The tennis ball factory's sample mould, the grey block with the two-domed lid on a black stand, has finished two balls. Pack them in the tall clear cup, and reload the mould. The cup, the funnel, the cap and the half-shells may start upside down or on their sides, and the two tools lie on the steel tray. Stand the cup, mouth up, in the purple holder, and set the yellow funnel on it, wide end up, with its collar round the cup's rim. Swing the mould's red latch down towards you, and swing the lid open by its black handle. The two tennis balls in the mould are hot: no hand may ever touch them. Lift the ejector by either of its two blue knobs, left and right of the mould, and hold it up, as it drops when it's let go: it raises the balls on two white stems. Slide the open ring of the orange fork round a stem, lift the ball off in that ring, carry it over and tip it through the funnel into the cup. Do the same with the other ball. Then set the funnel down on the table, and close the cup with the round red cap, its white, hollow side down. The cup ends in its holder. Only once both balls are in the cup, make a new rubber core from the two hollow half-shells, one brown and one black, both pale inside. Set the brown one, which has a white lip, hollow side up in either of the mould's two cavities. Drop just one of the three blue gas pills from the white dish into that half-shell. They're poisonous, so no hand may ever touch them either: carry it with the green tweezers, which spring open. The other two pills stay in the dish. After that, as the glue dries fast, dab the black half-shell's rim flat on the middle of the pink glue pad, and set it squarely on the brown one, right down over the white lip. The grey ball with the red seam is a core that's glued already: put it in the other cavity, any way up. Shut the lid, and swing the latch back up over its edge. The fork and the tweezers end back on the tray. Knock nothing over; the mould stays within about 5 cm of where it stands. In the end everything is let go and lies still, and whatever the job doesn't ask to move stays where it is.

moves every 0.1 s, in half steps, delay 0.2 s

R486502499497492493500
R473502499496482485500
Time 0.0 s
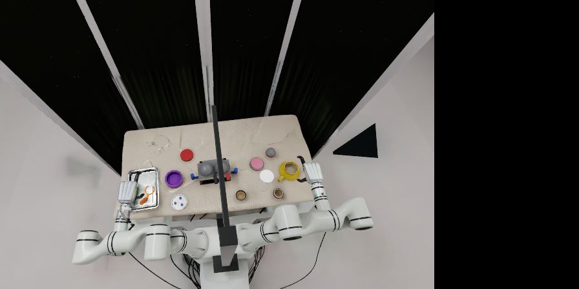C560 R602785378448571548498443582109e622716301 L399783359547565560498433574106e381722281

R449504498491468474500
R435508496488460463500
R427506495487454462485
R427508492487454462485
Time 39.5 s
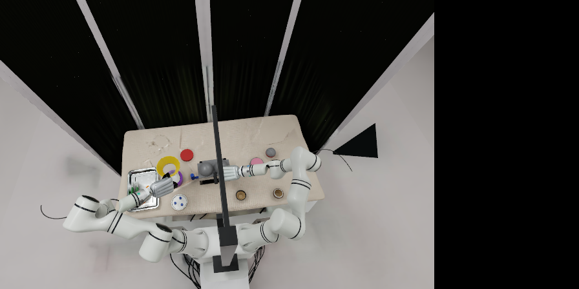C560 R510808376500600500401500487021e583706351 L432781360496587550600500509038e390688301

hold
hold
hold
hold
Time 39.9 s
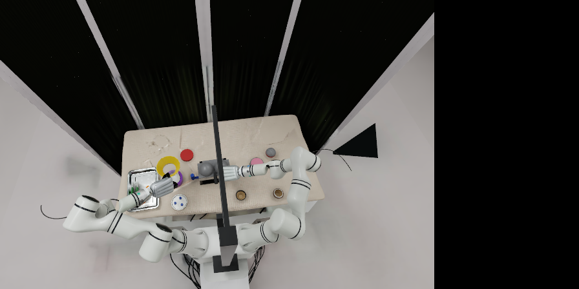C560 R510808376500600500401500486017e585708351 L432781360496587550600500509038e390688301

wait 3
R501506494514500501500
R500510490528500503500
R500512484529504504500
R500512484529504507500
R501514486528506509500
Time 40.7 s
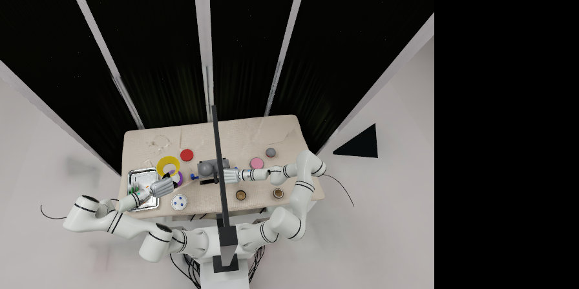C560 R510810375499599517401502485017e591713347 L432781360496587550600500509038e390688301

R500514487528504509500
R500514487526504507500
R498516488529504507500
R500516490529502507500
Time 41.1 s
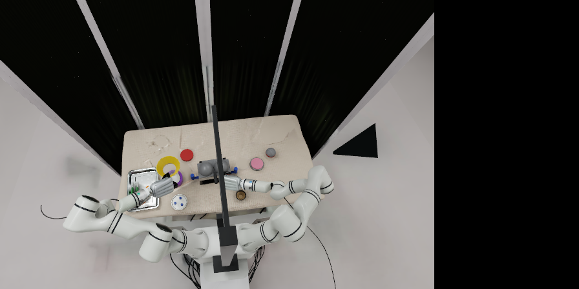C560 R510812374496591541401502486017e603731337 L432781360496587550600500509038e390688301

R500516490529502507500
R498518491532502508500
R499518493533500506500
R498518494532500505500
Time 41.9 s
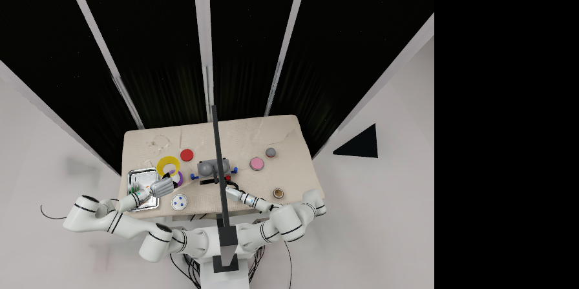C560 R510817372490561579401501487017e599756321 L432781360496587550600500509038e390688301

R497514497520500502500
R499508496504500502531
R499504496498498501531
R499502496500498500514
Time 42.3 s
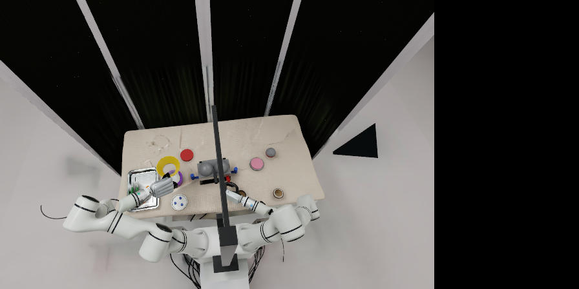C560 R510819372489550586401500488024e595762318 L432781360496587550600500509038e390688301

hold
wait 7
R501492489 L508494494498498494500
R502486477 L514488486493496488500
R514476466495502504500 L524482475485492479500
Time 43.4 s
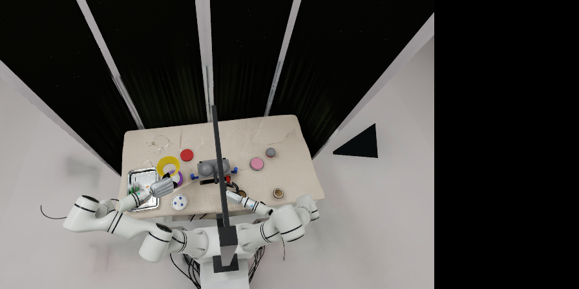C560 R510819371488550586401500487037e597761317 L433780359497587549600499509038e390688301

R521466460492504506500 L530476470481488474500
R539450466486506511500 L532478469479486471500
R552442476478508518500 L530482470476486468500
R577426487470512527500 L530492468473484463500
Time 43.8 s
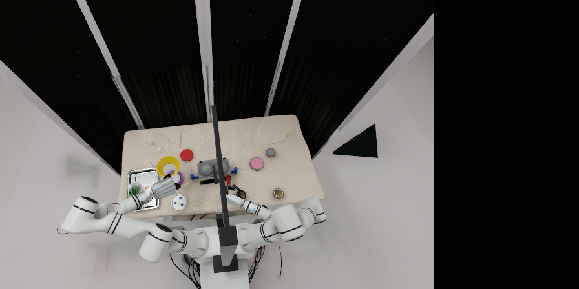C560 R514812364487554583401495488037e604755314 L439776353510592537597482518038e390687299

R591412488465516533500 L533498465467480460500
R602400492464518535500 L533512468462478456500
R606396491461516537500 L533520474461478455500
R567436497479510522500 L529532479459476453540
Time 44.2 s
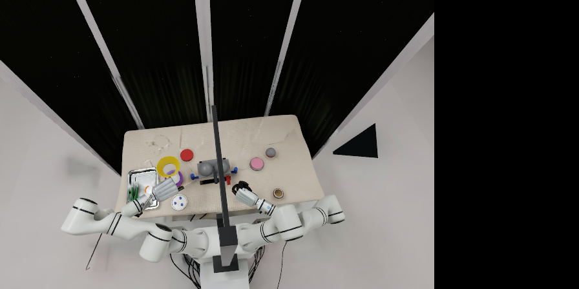C560 R529797361481568571404473500037e614742311 L445775347531593520587464535038e389689299

R526476500497506505500 L529538482459476453540
R503498497 L527548486458476454540
L526552491458474454530
L529556497458474454516
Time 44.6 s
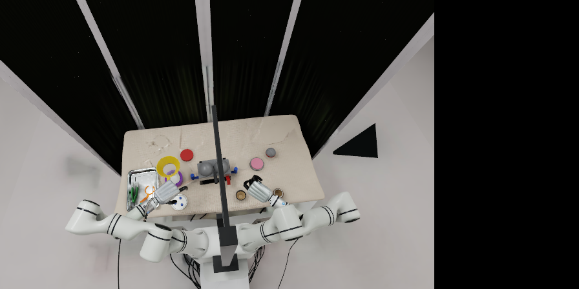C560 R540786360476574563408461510037e619729309 L452783342563578499560452564086e385704301

L531558500458474454506
L533560506461474455500
L536560509461476455500
L543556514459476453500
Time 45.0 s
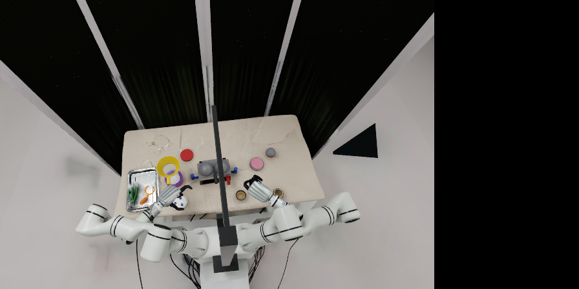C560 R540786360476574563408461511037e619728309 L457793342583555493534459585100e384720302

L548556518459476453500
L559552522461476452500
L564546525461478452500
L572536529460480450500
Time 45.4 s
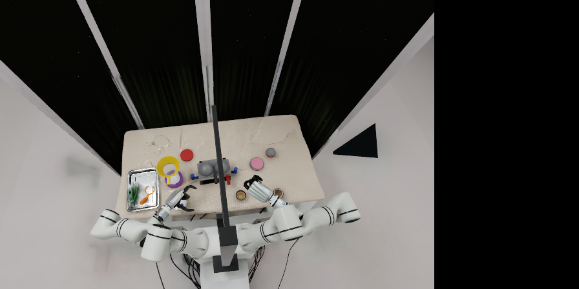C560 R540786360476574563408461511037e619728309 L467806346599517500503483598100e390741303

L580530533461480449500
L582518531466486455500
L580510528471490461500
L556504521481492474500
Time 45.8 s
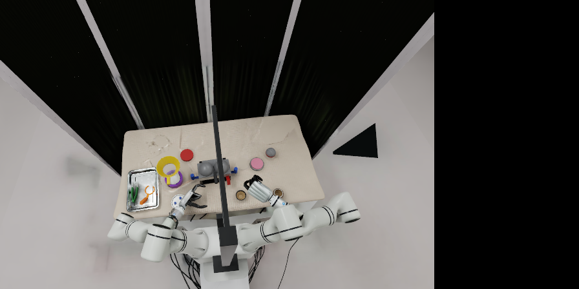C560 R540786360476574563408461511037e619728309 L482812352598483513489513599100e399755304

L537502511489496483500
L515500509494498492500
L507500502
hold
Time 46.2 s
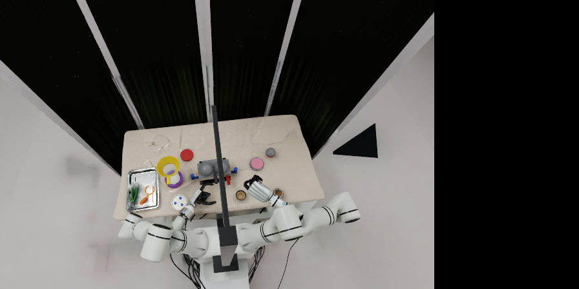C560 R540786360476574563408461511037e619728309 L490812355594471519488524596100e404760305

hold
hold
L529498513493498488500
L554494526484494477500
L545478517488496482500
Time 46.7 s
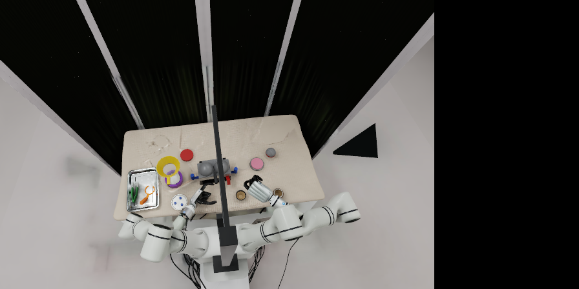C560 R540786360476574563408461511037e619728309 L491812357593468521487526596100e405761305

L521468506495498491500
L502456506497498497500
L498446507
L497434515497496497500
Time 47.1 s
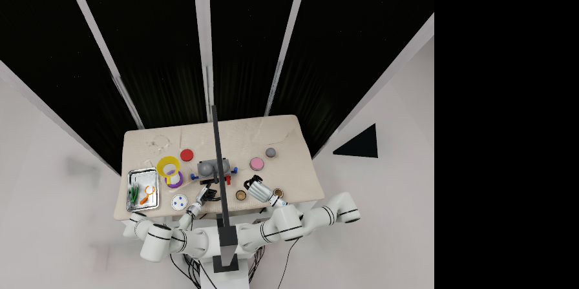C560 R540786360476574563408461511037e619728309 L498806359589462525488533594100e407761307

L496426524497496497500
L495422535499496496500
L492422545499496496500
L491430556497496497500
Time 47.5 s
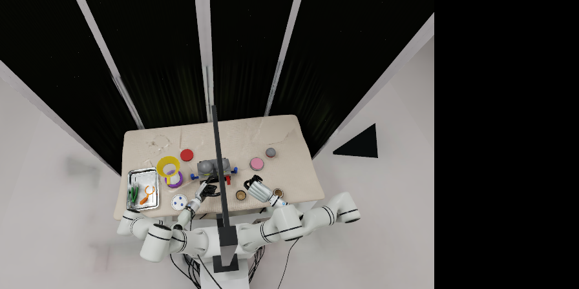C560 R540786360476574563408461511037e619728309 L497792363588461527487535593100e402754310

L492436563497496497500
L490448564
L490458564499496498500
L493470549
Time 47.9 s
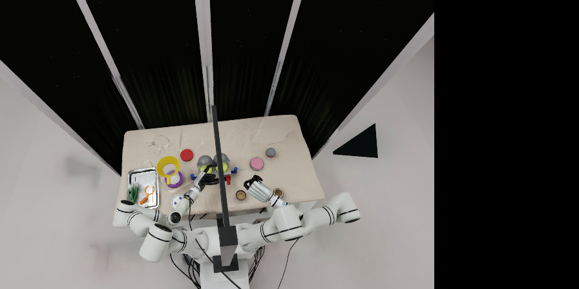C560 R540786360476574563408461511037e619728309 L496780373586460530486538592100e399746316

L495478551499498496500
L492484563
L493486552500498500500
L496492542
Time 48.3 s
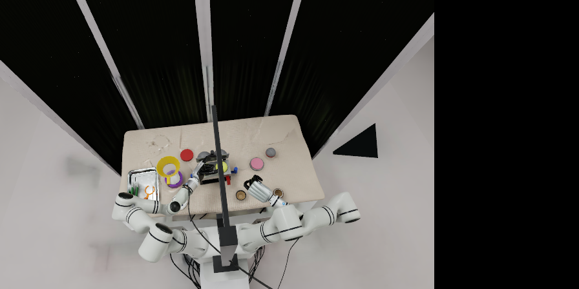C560 R540786360476574563408461511037e619728309 L494774386585458532485539591100e400739322

L497498547499498498500
L497498531
L499498524
L498502530499500498500
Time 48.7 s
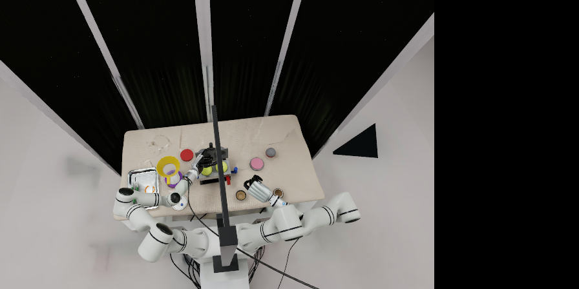C560 R540786360476574563408461511037e619728309 L493774394584458534483539590100e401736325

L498500523
L502496499
L503494485
L502494483
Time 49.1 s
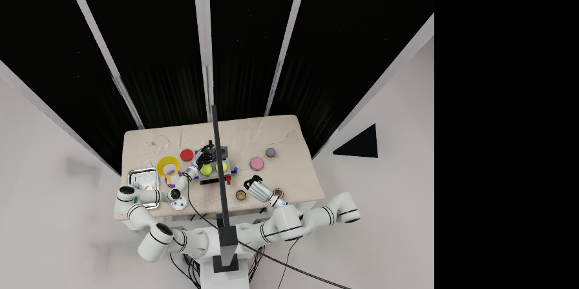C560 R540786360476574563408461511037e619728309 L493773398584458534484540590100e401735326

L498498491
L499500493
L498498491
L500498487
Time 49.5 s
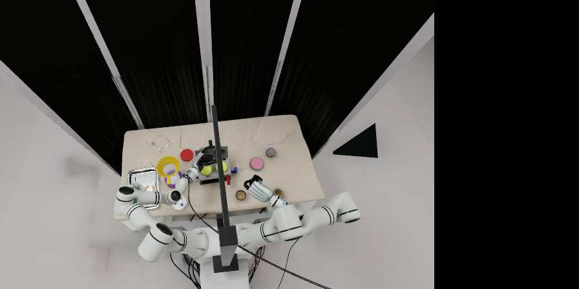C560 R540786360476574563408461511037e619728309 L493772395584458534484540590100e401735325

L499498486
L498500491
hold
hold
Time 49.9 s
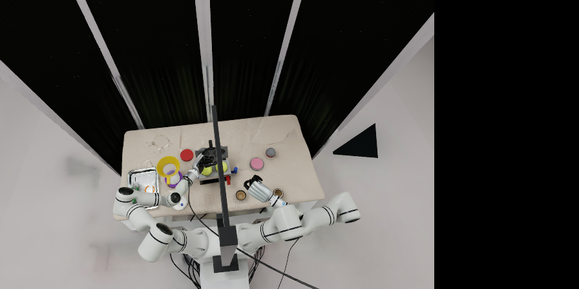C560 R540786360476574563408461511037e619728309 L494772392584457534484540590100e400735325

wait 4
R498510510488502504500 L478490492508502509500
R495518522475504507500 L453482484515504519500
R488530543459506513500 L411478469527506537500
R484540557445508518500 L384476455535508549500
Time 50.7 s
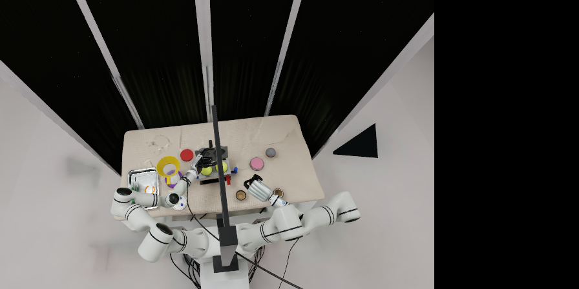C560 R540787361475578558410460515037e619728311 L491771391586460532483536592101e398732322

R484544562441508519500 L369486449537504555500
R484544562440508518500 L369498444537504558500
R485544564443510515494 L368512439534502558460
R486544563446508516494 L368522439531502557460
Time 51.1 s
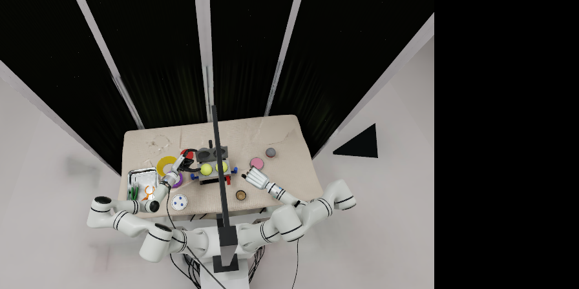C560 R536797373463591518419459541037e614722324 L464767381597491521479502598101e386717306

R488542558449508516500 L400524450522500544460
R489540556453506512500 L429520463516500533476
R488538548455504511500 L466510481508502516493
R490538544459504510500 L488504494
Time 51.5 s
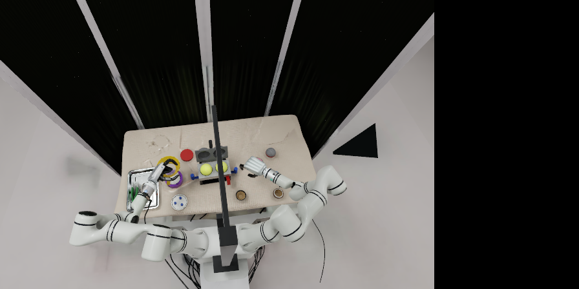C560 R534805384452587489427467560037e607719334 L444771371596517521482480596042e382709294

R492534538468502508500
R493530529475500505500
R495520519484500503500
R497512513490500500500
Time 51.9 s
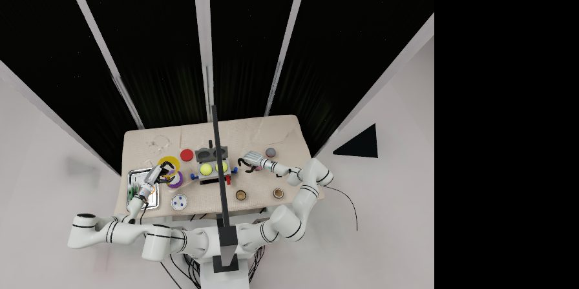C560 R532812393442574465433482572037e597721344 L440772370595521521484477596037e382708292

R498506504
hold
hold
hold
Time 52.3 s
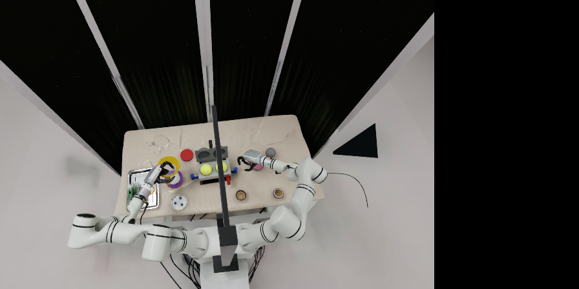C560 R532813395442572462433484573037e593723347 L440772370595521521484477596037e382708291

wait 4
R496510511488502504500 L476508486506498511500
R493518523476504509500 L450516473510498522500
R496518524483500504500 L450518476506498521500
R495518519483500504500 L450520476508500522500
R493520523478502508500 L446526472510500525500
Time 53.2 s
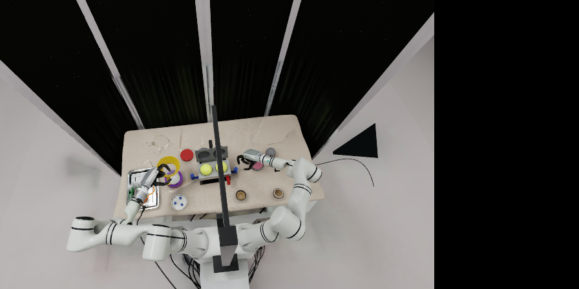C560 R530816398438564454435491576037e588728348 L434775366593530523486471595037e382708288

R495520519484500505500 L450524473508498522500
R490518503493498501500 L456526474509498521500
R485518491 L450532473510498525500
R486514489 L454532475506498521500
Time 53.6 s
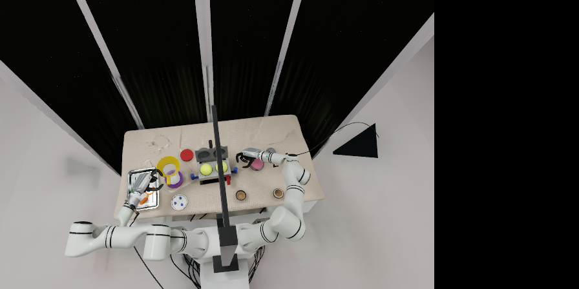C560 R529819402434555448437498577037e582736349 L425779362587543525491463593037e381708285

R483512488 L457532476508498519500
R481512490 L453540474509498524500
R484510490 L459538474508498522500
R483510488 L461538477509496521500
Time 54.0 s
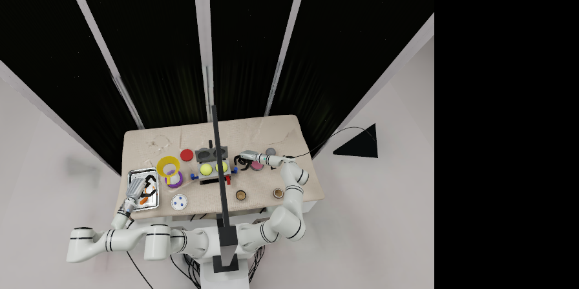C560 R526823399435555447436499577037e581737349 L413787356577557530498455590037e381714280

R480512488 L457544476509496524500
R481510490 L460542476506496521500
R489504493 L463542476506496521500
L461548475506496523500
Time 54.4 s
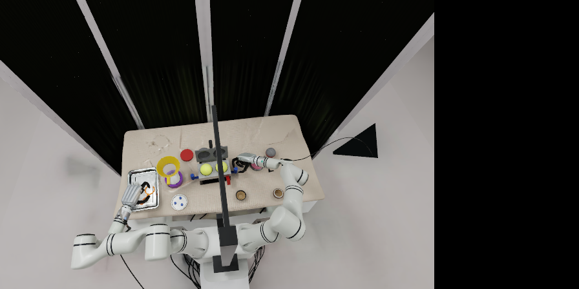C560 R523825396435555447436499577037e580737349 L404796351566566535504450587037e382721276

L465546476506496521500
L467546478506496521500
L464552478506494523500
L468546480505494522500
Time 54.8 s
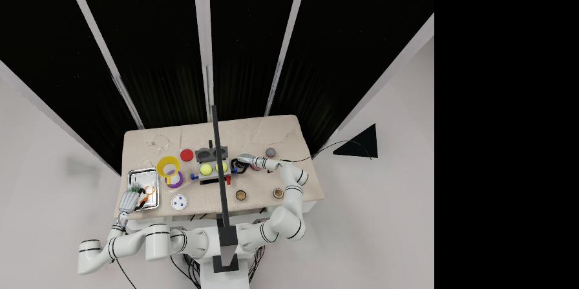C560 R522825396435555447436499577037e580738349 L397804347555574540509448585037e383729273

L474544487505496519500
L477544493504496517500
L486534496502496512500
L495526507502498506500
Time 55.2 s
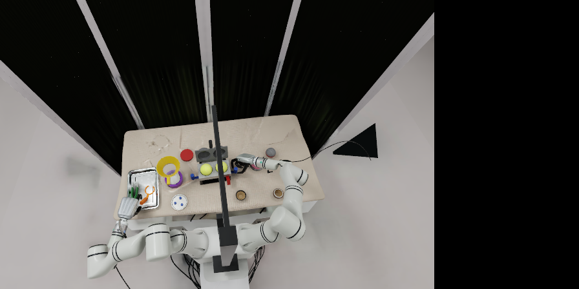C560 R522825396435555447437499577037e580738349 L391814344541580543515447583037e386739271

L499522514
L501518517
L499508511
L500508510
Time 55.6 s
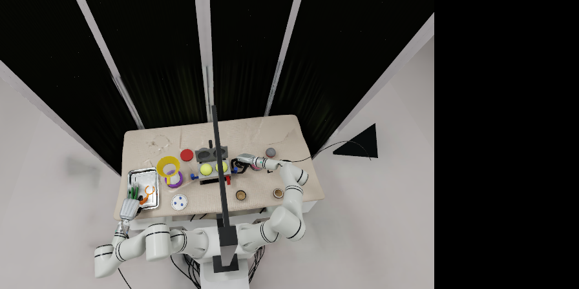C560 R522825396435555447437499577037e580738349 L390820345537581544517447583037e389745272

L500510510
L500510510
L499510511
L499512511
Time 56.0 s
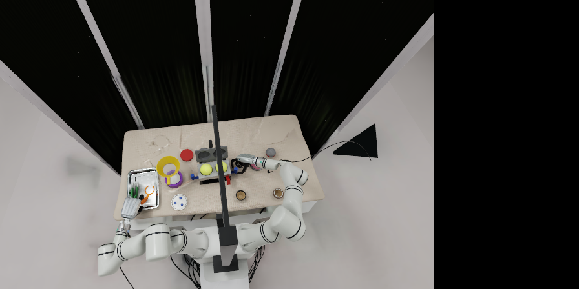C560 R522825396435555447437499577037e580738349 L391822347537581545517447583037e391748273

L499510508
R500500500500500500473 L498504504500498500464
R500500500500500500473 L497500503500498500464
R500500500500500500491 L497500503498498501488
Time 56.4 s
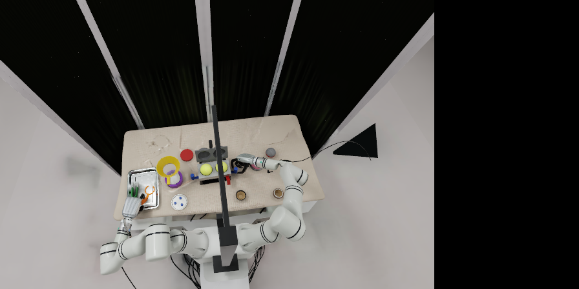C560 R522825396435554447437498577021e580738349 L391824348538581545516447583017e391750274

R500500500500500500491 L496500501500500503487
R500500500500500500491 L494500499500500500487
hold
hold
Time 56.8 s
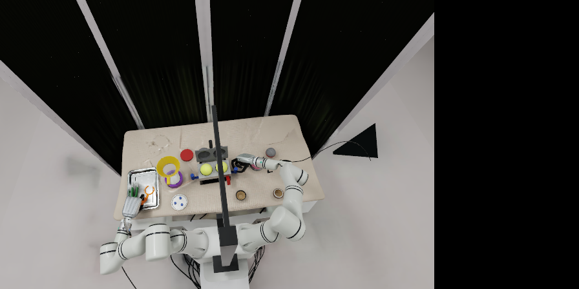C560 R522825396435554447437499577021e580738349 L390824348537581545516447583017e391750274

hold
hold
hold
R500494500 L498490501
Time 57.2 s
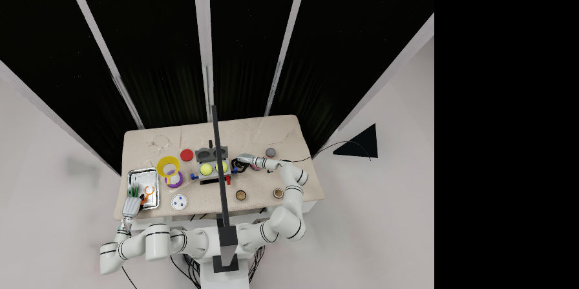C560 R522825396435554447437499577021e580737349 L391824348537581545516447583017e391749274

R500488500 L500478500
R501476502 L503460497
R501468502 L511450494500502503490
R500464500 L528450487498508501490
R500464500 L547456482498512501490
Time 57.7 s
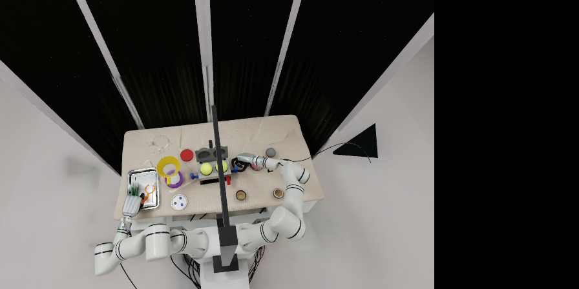C560 R522821396434554447437498577021e582733350 L393817349537581545517446583017e388742273

R501468502 L575464475498516501490
R501470502 L591468473498518501490
R500484500 L606466476500522503490
R500496500 L612464479500522503490
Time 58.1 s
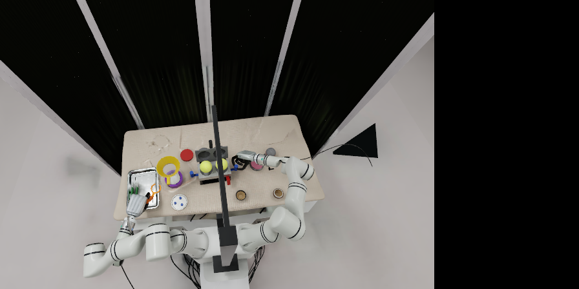C560 R522814396434554447437498577021e583726351 L408808345541582541527447580017e384732272

R501500502 L621462487500524503490
L623462493500526503490
L624464513497526503490
L621470528494526502490
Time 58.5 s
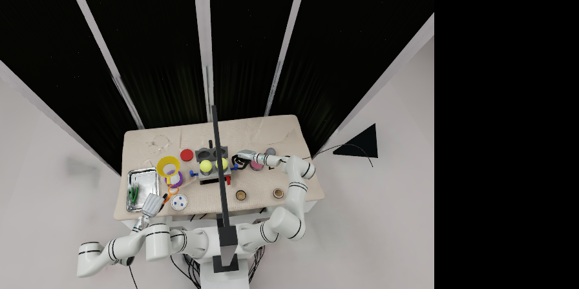C560 R522813396435554447437498577021e584725351 L433800343545583534542447574017e383727274

L593484551492522499490
L566496562489518499490
L540500553490512500490
L526500533494508499490
